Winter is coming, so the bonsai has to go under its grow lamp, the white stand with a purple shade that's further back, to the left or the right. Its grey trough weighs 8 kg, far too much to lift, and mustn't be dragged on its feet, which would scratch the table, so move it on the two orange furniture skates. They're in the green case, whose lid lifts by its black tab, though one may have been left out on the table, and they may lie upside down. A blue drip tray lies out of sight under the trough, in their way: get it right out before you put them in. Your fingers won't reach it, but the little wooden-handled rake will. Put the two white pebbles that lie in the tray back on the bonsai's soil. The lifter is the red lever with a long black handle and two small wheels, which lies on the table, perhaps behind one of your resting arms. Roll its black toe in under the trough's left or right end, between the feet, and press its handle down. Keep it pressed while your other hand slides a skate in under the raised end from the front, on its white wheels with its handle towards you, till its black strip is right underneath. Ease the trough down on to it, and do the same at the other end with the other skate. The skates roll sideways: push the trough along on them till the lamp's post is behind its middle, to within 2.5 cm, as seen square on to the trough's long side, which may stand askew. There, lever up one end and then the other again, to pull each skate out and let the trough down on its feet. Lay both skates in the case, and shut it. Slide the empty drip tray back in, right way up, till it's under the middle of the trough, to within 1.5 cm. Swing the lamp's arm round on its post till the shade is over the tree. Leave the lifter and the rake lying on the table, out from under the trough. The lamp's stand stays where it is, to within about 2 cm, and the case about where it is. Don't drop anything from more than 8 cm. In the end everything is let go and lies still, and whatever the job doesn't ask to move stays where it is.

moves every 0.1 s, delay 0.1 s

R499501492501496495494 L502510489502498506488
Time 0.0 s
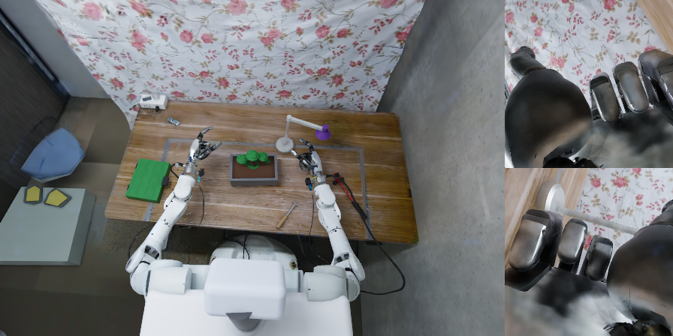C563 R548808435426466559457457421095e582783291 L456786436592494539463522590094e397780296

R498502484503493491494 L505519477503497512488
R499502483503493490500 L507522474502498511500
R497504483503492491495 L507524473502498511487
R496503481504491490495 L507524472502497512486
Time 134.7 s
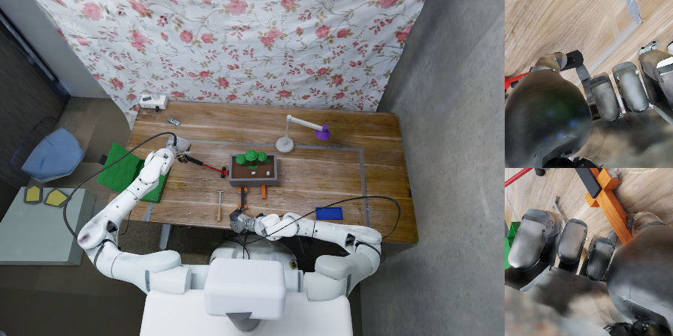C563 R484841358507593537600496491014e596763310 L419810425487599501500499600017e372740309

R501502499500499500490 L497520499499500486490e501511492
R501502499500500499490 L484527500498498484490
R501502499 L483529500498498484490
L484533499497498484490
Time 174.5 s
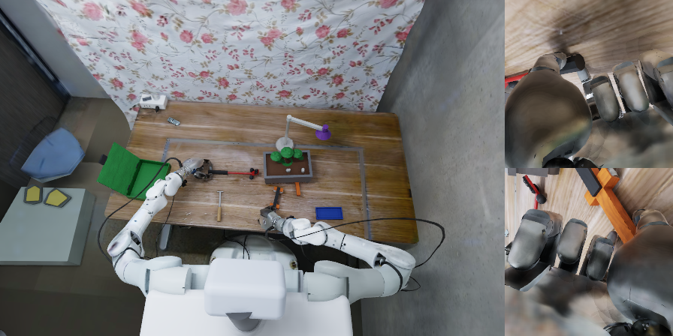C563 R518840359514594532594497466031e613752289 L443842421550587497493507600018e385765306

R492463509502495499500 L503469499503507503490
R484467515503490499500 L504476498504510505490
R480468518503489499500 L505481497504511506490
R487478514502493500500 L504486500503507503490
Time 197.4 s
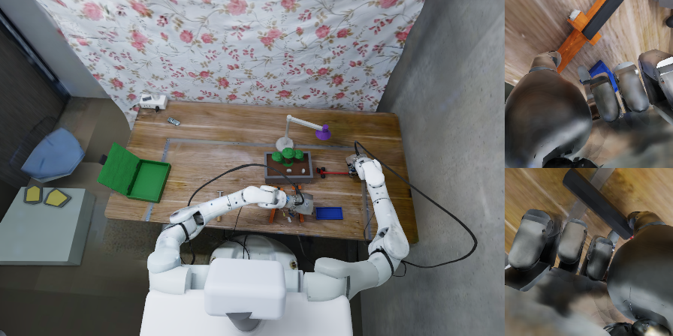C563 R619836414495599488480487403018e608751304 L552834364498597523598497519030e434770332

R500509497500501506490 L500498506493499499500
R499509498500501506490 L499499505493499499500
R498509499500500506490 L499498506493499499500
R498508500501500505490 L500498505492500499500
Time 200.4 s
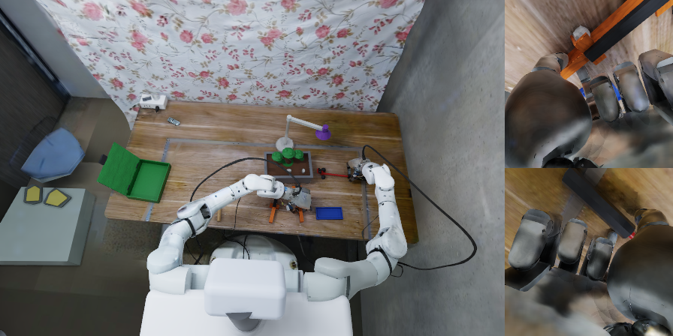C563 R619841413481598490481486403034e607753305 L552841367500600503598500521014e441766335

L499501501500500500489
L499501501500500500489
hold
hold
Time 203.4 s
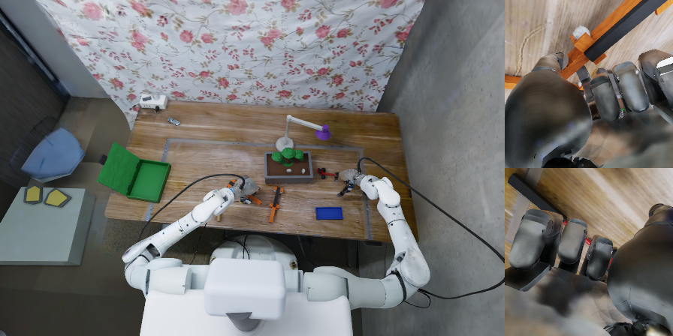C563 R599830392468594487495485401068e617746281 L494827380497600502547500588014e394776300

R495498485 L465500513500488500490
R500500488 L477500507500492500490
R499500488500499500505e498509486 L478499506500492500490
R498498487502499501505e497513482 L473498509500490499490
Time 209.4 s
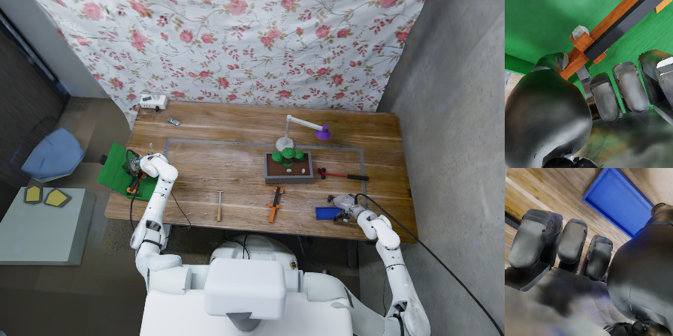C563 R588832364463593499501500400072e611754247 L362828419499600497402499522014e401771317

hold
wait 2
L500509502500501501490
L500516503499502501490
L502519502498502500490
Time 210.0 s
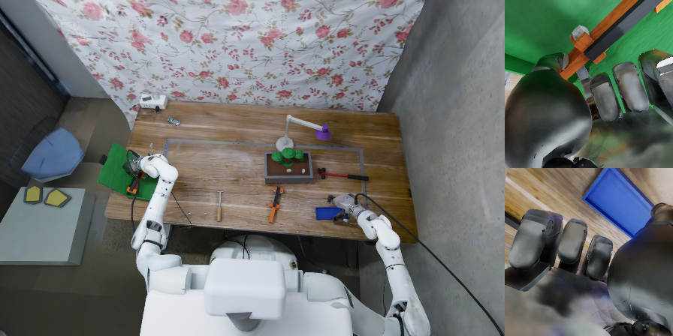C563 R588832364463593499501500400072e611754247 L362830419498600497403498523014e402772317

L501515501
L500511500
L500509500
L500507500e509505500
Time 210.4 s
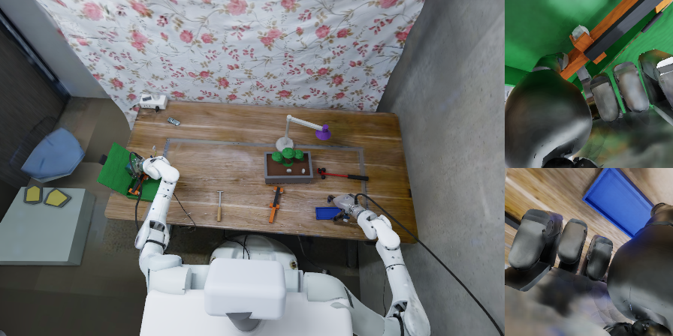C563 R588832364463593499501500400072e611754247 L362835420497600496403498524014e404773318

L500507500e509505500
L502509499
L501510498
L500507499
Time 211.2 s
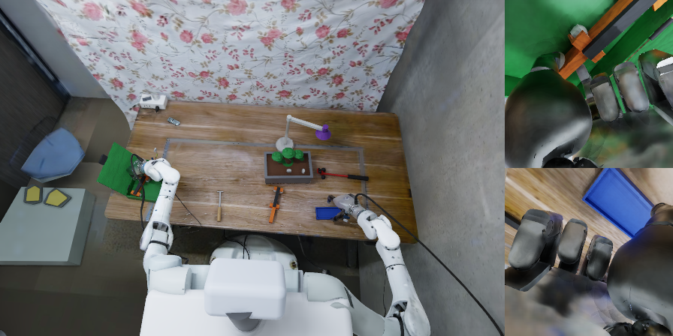C563 R588832364463593499501500400072e611754247 L362839419497600496403498524022e407775318

hold
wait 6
L500483500
L500466500
L501462505502506502500
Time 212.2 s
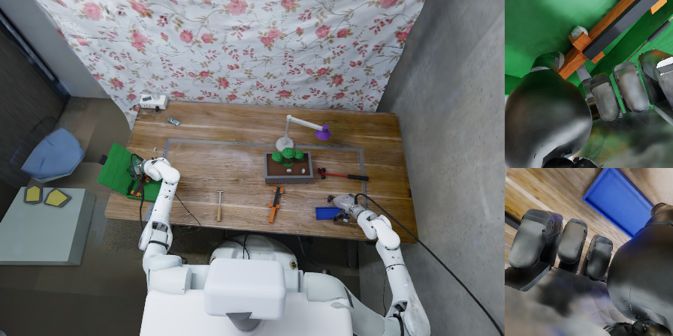C563 R588832364463593499501500400072e611754247 L363836419499600495403500524023e406775317

L505469507504512502500
L514485503503517502500
L519495501502519503500
L526501500500519503500
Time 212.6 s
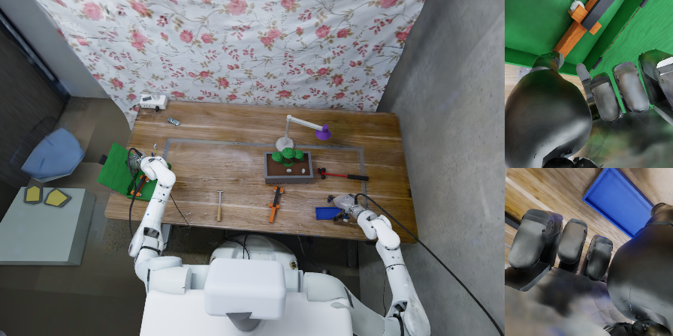C563 R588832364463593499501500400072e611754247 L367826422496600500409496541023e399774310

L530502499499519503500
L533502499499519504500
L534502498499518504500
L522503497499512502500
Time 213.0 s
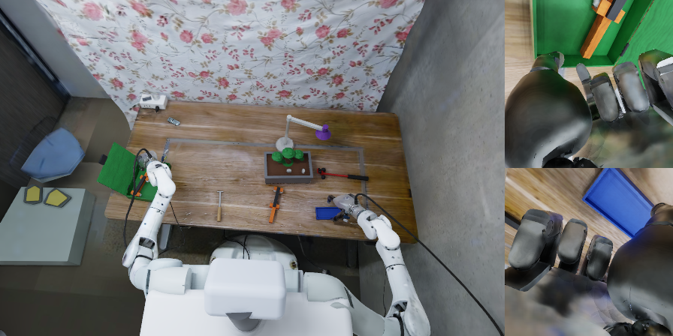C563 R588832364463593499501500400072e611754247 L378826422492600501422493562023e395776302

L523503497498512502500
L529502498498514503500
L526501499499512502500
L526503497498512502500
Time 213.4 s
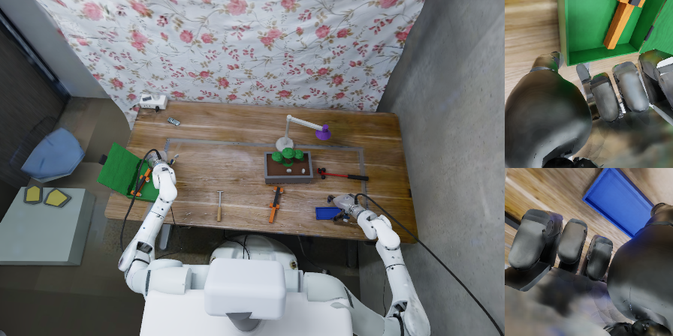C563 R588832364463593499501500400072e611754247 L390827422489599501435492576023e392776299

L531502497498514503500
L528502498499512502500
L528503497498513501500
L531503496498515502500
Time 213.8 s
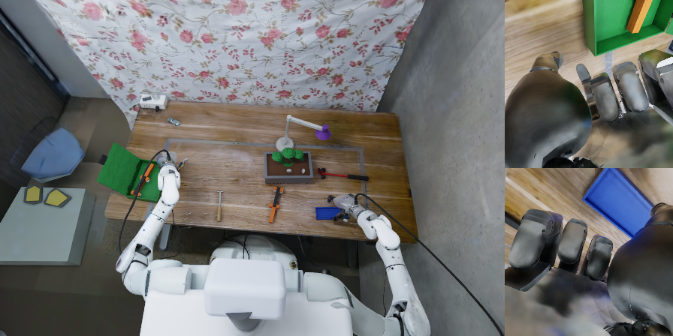C563 R588832364463593499501500400072e611754247 L402828421487599501452493587023e391775297

L527501497499512502500
L528502496498512502505
L533503495498515502505
L528501497499513501500
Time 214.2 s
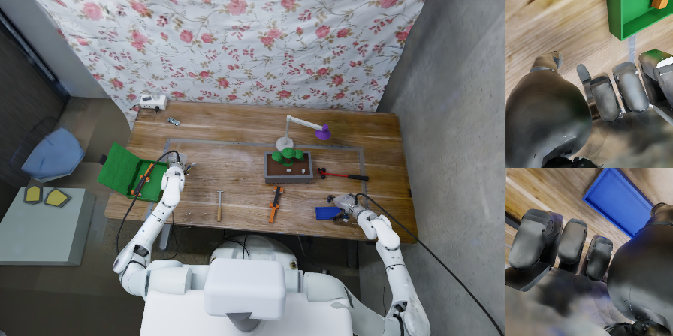C563 R588832364463593499501500400072e611754247 L414829419485599501469494595026e389774296

L527500497499512501500
L531500496498514502500
L529499496499513501500
L528499496500513501500
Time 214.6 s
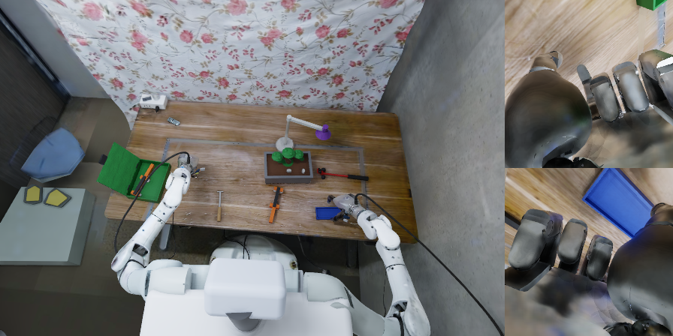C563 R588832364463593499501500400072e611754247 L426830416484599502488496599027e388772297

L531500495499515502500
L528500495499512501500
L527498496499512500500
L531499494499515501500e496492509
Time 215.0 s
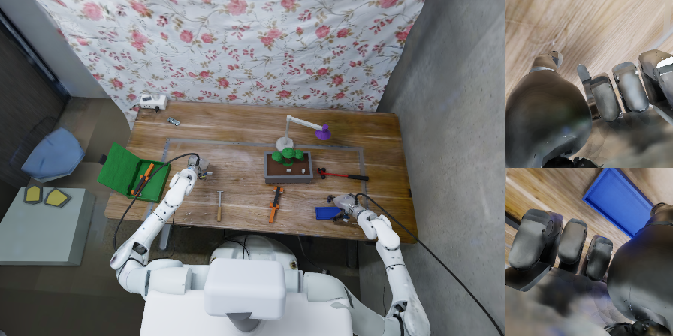C563 R588832364463593499501500400072e611754247 L438830413484599503506498600027e387771298

L526499495500512501500
L526499494499513501500
L531499491499515500500
L525499494500512500500
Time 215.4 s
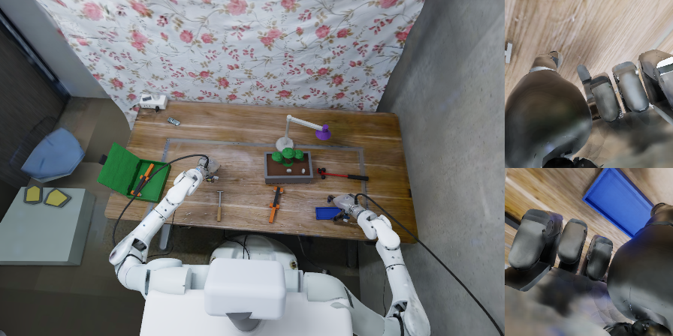C563 R588832364463593499501500400072e611754247 L450831410484599505526499597027e387769301

L524500493499512500500
L529500491499515500500
L525498493500512500500
L525498492500512500500
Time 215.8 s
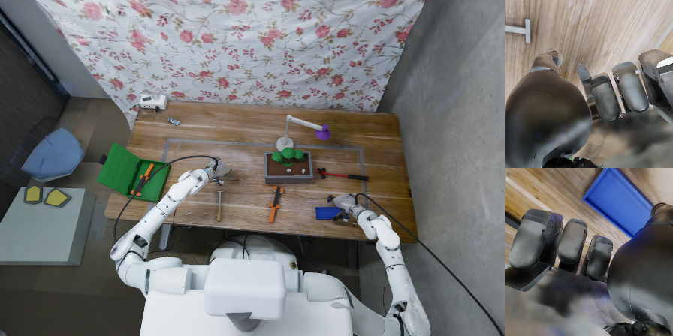C563 R588832364463593499501500400072e611754247 L461831405485599507544500590027e387768305

L530499489499515500500
L526499491499512500500
L525497492500512499500
L529497489499515499500
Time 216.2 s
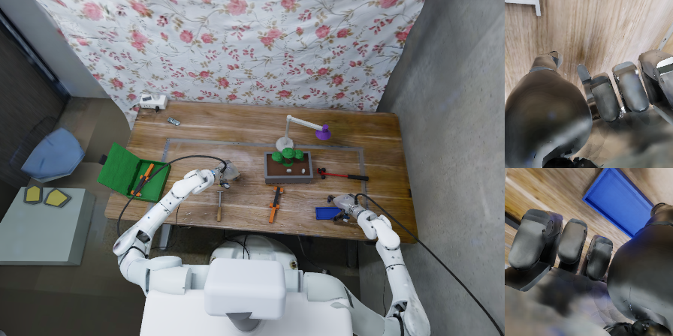C563 R588832364463593499501500400072e611754247 L471831401487599508560501580027e389768309

L525498490499512499500
L525497491500512499500
L529498487500514499500
L524498489500512499500
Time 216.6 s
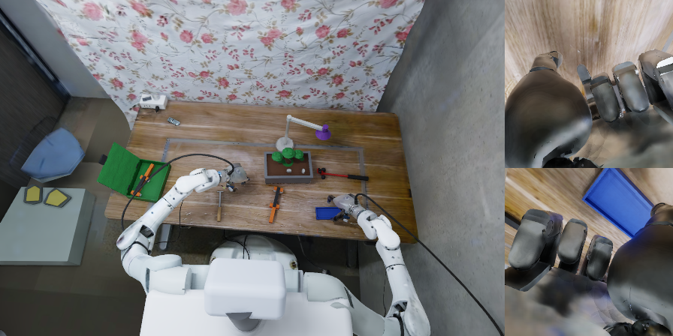C563 R588832364463593499501500400072e611754247 L481830395490599509574501567027e392767313

L524497489500512499500
L527497487499515500500
L525497489499512500500
L525495490500512499500
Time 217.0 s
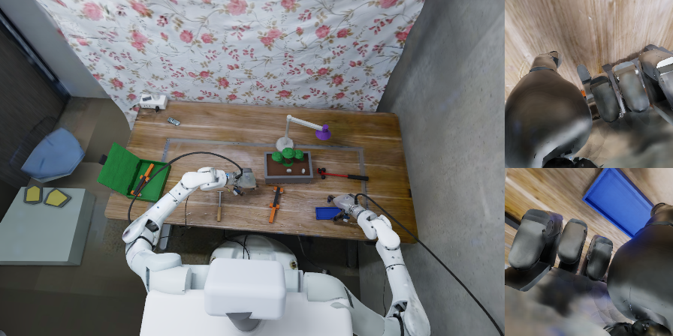C563 R588832364463593499501500400072e611754247 L491830389493599509585501552027e396766319

L528496485500515499500
L523497488500512499500
L523496488499513499500
L526497485499516500500
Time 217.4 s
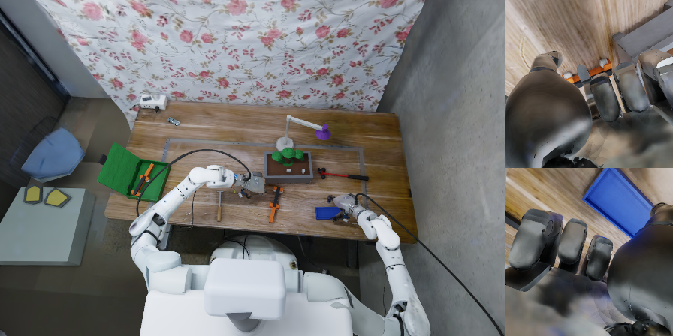C563 R588832364463593499501500400072e611754247 L501829382497600509593500536027e402766325

L522497489500512500500
L523496488500512499500
L523498485499515500500
L519498489499512500500
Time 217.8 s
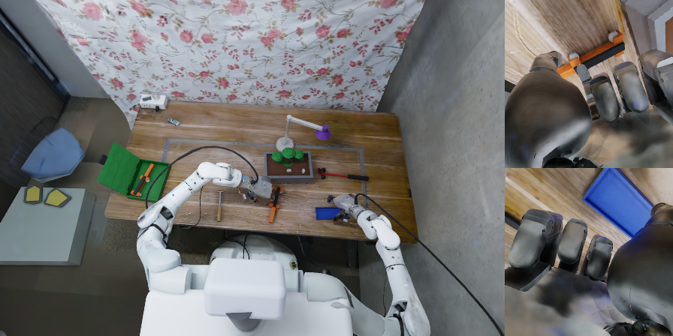C563 R588832364463593499501500400072e611754247 L509828376499600507599500517027e409764331

L517498492500511500500
L515500491500512500500
L517500489499512500500
L511499495500507500500e510486514
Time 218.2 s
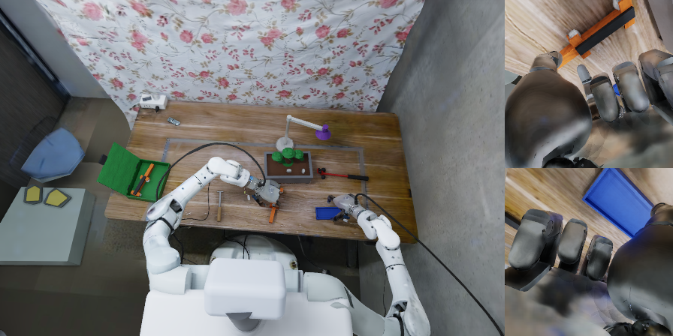C563 R588832364463593499501500400072e611754247 L515828370501600506600499500027e416761336

L506503499500504501500e506486512
L500509500500504502500
L500510500500504501500
L503507498499504500500
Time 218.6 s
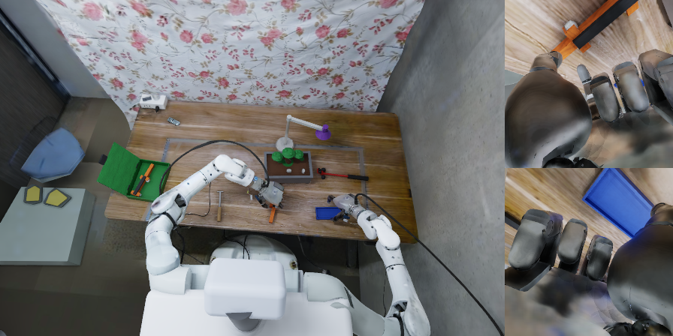C563 R588832364463593499501500400072e611754247 L518829369501600505600499493027e421757340

L503506498499504501500e507490508
L503507499500503501500e506488509
L502507500501503501500
L499506501
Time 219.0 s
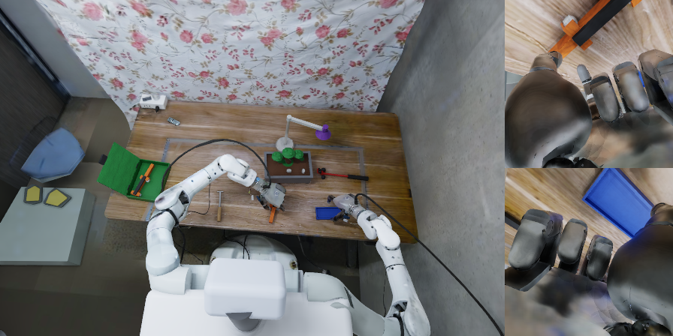C563 R588832364463593499501500400072e611754247 L520832368502600504599499488027e423755343

L500503500
L499501501
Le501496503
hold
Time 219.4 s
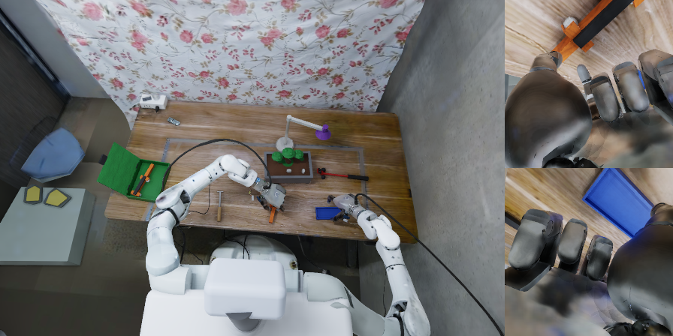C563 R588832364463593499501500400072e611754247 L520833367501600504599499487027e424754343

L498500501
L499500501
hold
hold
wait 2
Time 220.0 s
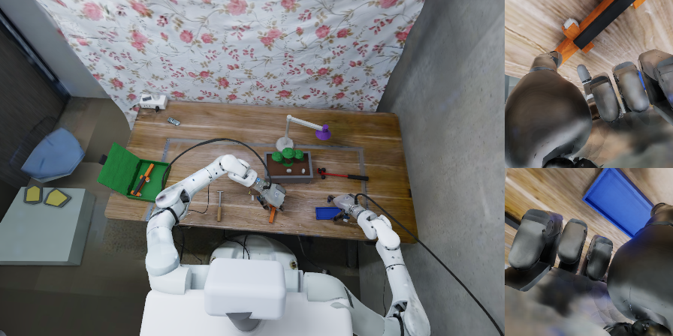C563 R588832364463593499501500400072e611754247 L519833368501600504599500487027e424753344

R501508500 L500507498499501500505
R501514500 L500513497499500500505
R499516499 L499515496
R498513500 L500513495
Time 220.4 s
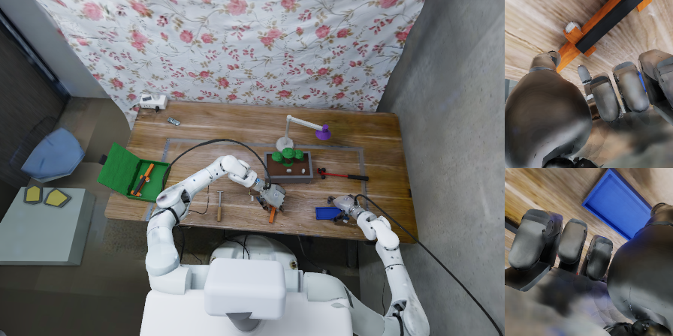C563 R589836364463593499500499400072e611754248 L519835368501600504599500487031e425754344

R499508501 L500509496
R499506500 L501508497e500497502
R499506500 L501508498e501496503
R499507500 L498509500
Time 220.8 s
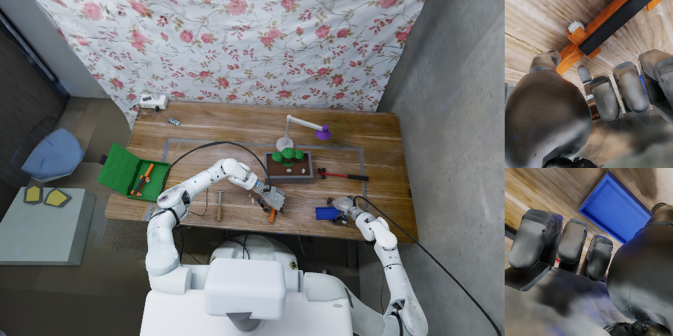C563 R589839364463593499500499400072e611756249 L520839366502600503599499487031e425754343

R499508500 L498508501
R499507500 L500507500
R499505500501500501489 L500504499
R499503500501500501489 L500503499
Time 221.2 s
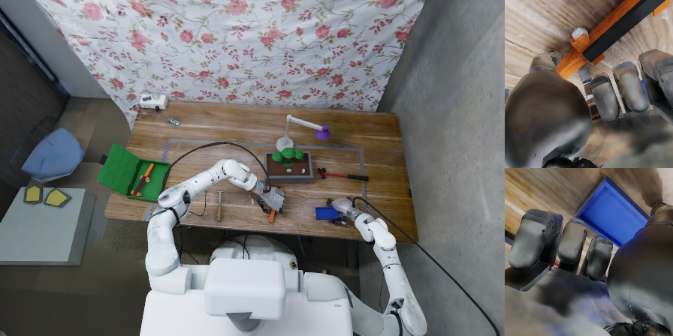C563 R589842364463593499500499400072e611756249 L519841367501600504599500487031e426754344

R499502500500500500460 L500502499500500500467
R499501500500500500460 L500502499500500500467
R499501499500500500460 L500502498500501500490
R499501499500500500460 L500502498500501500490
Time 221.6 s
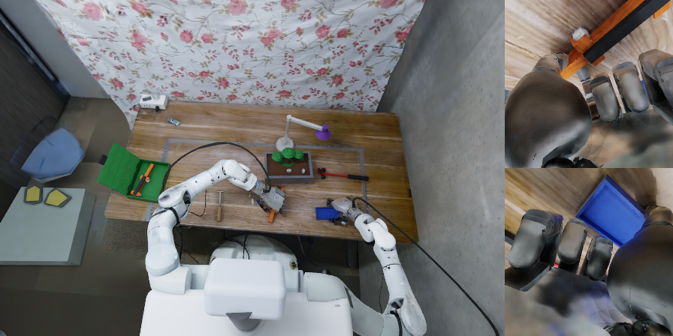C563 R589842365463593500500500400058e610757249 L519841367501600504599499487014e425754343

R500501499500500500460 L500501499500500500490
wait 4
L498488498500499500490
L496474497500497500490
L488476495502490498490
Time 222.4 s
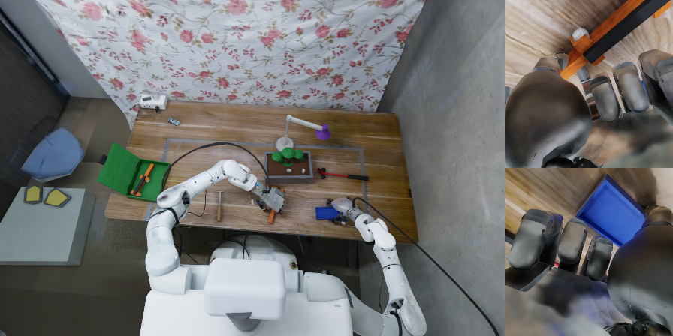C563 R589842365463593500500501400058e610757249 L519839366500600503599500487014e422755342

L480485495504484496490
L468498494503481496490
L465502499503481497490
L466502509504481497490
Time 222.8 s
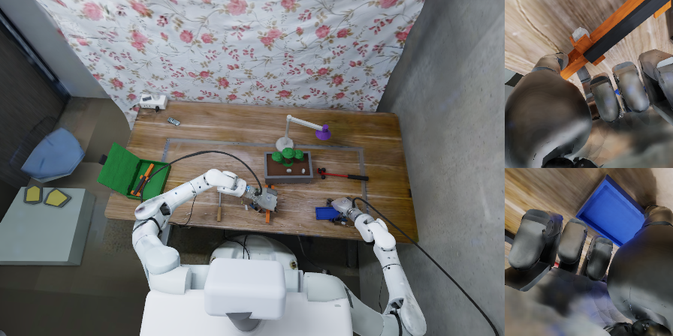C563 R589842365463593500500501400058e610757249 L512834365504600509599496509014e404758332

L468502514504481497490
L469502520504480498490
L470501523504481499490
L482500514502489500490
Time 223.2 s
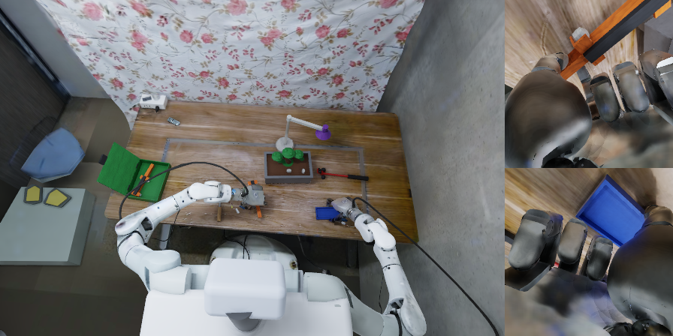C563 R589842365463593500500501400058e610757249 L501835371504599515594491533014e390759321

R498491500 L483499515503489500490
R496482501 L482497523504484498490
R497483504 L484498518503489499490
R489483510 L483500516503489500490
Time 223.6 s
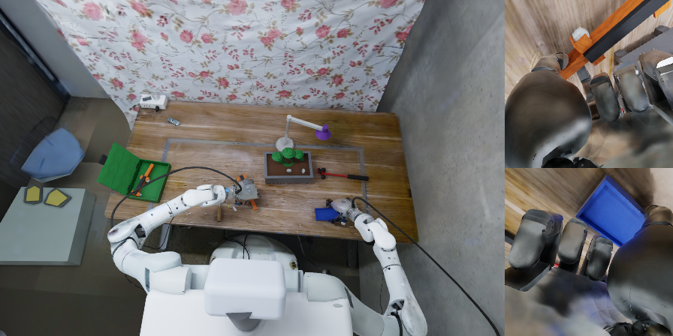C563 R588840363463593499501499400058e611756248 L493835381501598521585488552014e385759314

R479484512 L480497523504484499490
R480486511 L484498516503489499490
R476489513 L483499514503489499490
R470492515 L479497522504484499490
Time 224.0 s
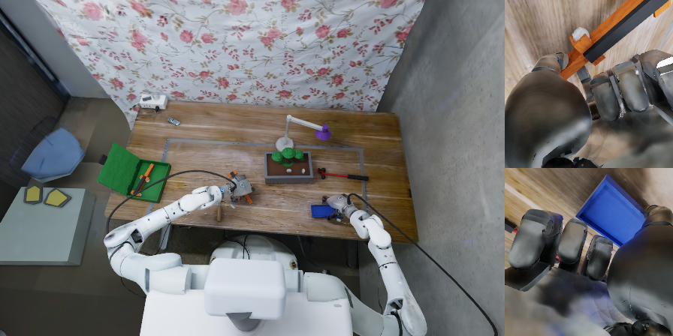C563 R582836366463593499500499400058e610756249 L486835388498597525574485565014e383760309

R475491513 L484497516503489500490
R475492513 L485498513502489499490
R471494515 L479496520504484498490
R475493512 L484497515503489499490
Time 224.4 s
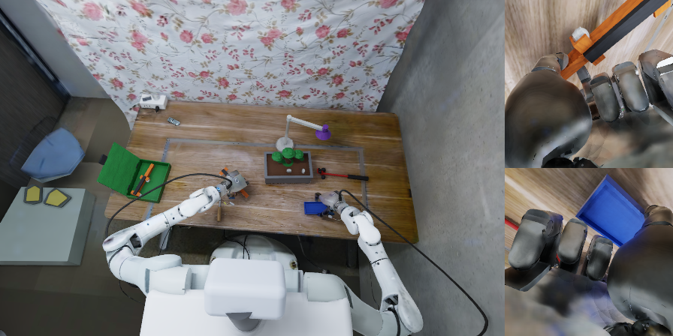C563 R573835370463593499500499400058e610759252 L479834396494596528560481578014e382761306

R474493513 L485499511502489499490
R470495516 L477496517503484498490
R475494512 L484497512502489498490
R475494513 L485497510502489498490
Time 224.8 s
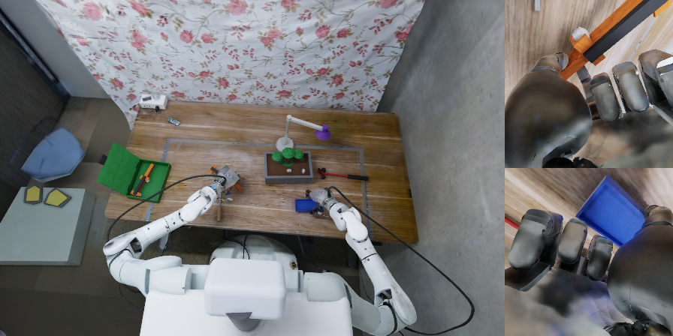C563 R563836373463593499500499400058e608763257 L470834402490595530544478587014e382763303

R471496516 L476495515504484498490
R474495512 L483496511503489499490
R474494513 L484497509502489498490
R471497516 L475495514503484497490
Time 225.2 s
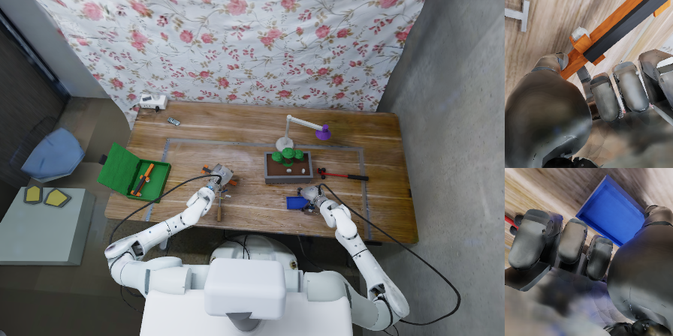C563 R554836377463593499500499400058e605768262 L463833406486594531528474592014e383766301

R474495512 L481496510502489498490
R477498512 L481497508502489498490
R478504513 L473494512503484497490
R481503509 L480495510502489498490
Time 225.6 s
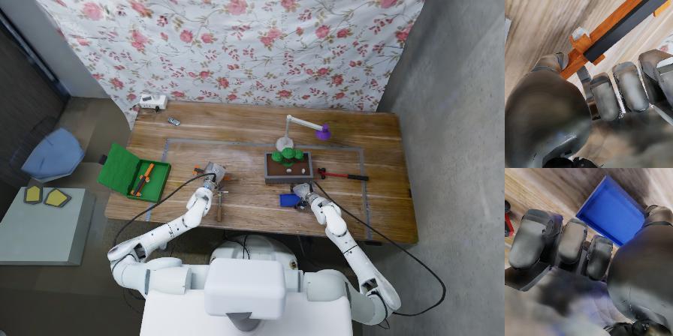C563 R545838381463593499500500400058e602772266 L453832411483594531509470595014e385769299

R491505506 L481496508501489497490
R499509506 L471494510502484496490
R500507504 L477495509502488498490
R499500504500500500520 L479495507502489498490
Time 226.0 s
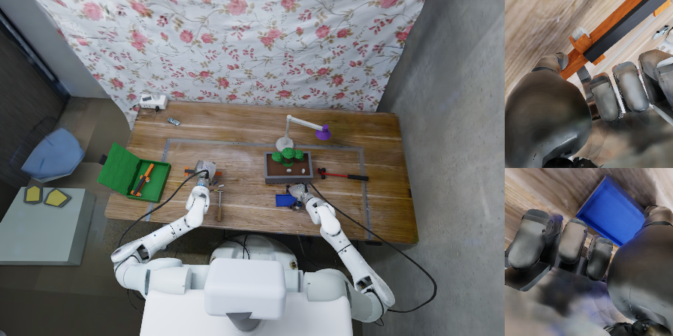C563 R542842382463593500501500400058e599775268 L443831414481594529491469595014e387771298

R500499503500500500520 L472494508503485497490
R500498502500500500516 L477494508502488497490
R499498501 L477495506501488497490
R499498501 L469493507502485496490
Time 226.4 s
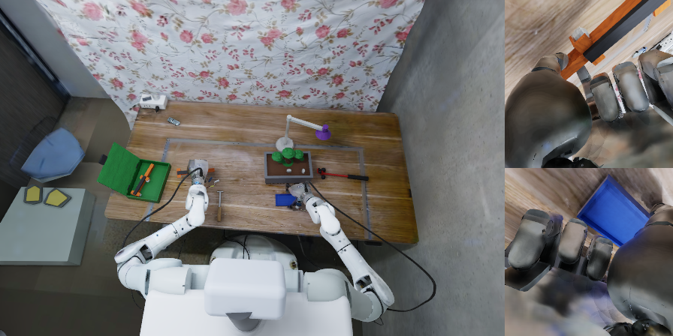C563 R542842383463593499501500400071e599775269 L434830416479594527474468591014e390773299

R500498501 L476493507502488497490
R500498501 L476494506502488497490
R500498502 L470493506502485496490
R500499502 L475492507502488497490
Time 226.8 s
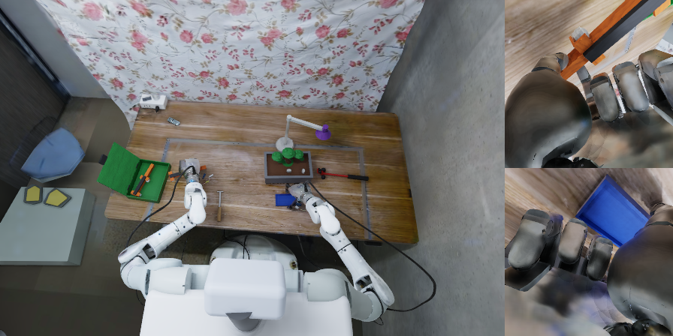C563 R541842382463593499501499400071e599775269 L425829418478594525459468585014e392775299

L475491507502488497490
L469492505502485496490e513509503
L475492506502488497490e513510500
L475495503501487495490
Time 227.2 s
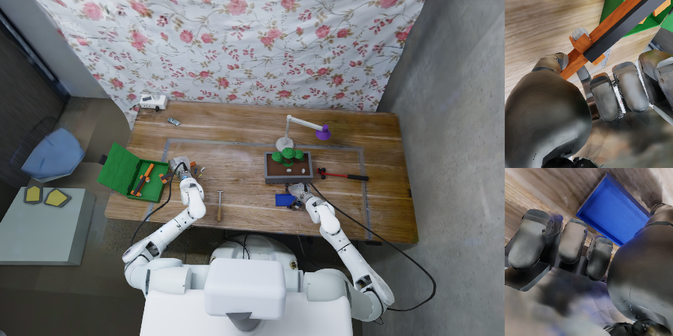C563 R541842383463593499501500400071e599775269 L412826420478595522440469574014e395777301

L469498501500484494490
L475494504501488497490
L476492505502488497490e516509504
L469495502501484495490e521510505
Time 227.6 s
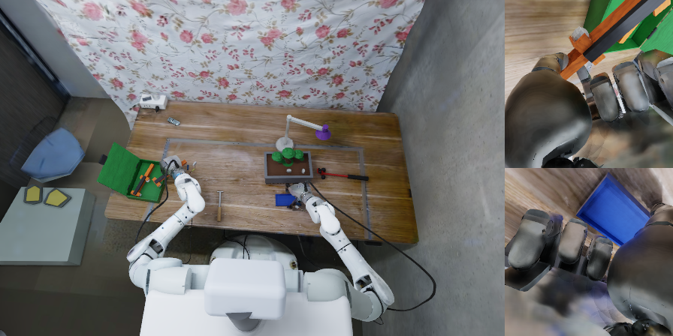C563 R541842383463593499501500400071e599775269 L402826420479596518427473562014e399778303

L477500499500488495490
L478501499500488494490
L471498500500484494490
L466496499499481494490e521502519
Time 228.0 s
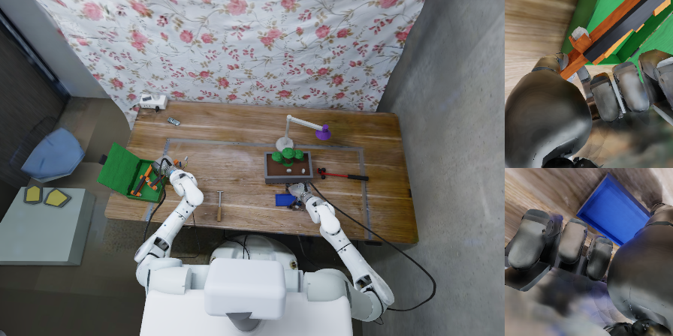C563 R541842383463593499501500400071e599775269 L392827419483598512414479547014e404781305

L471495500499483494490e523502518
L484501500499488493490
L487500499498490494490
L486497499498489495490e515497516
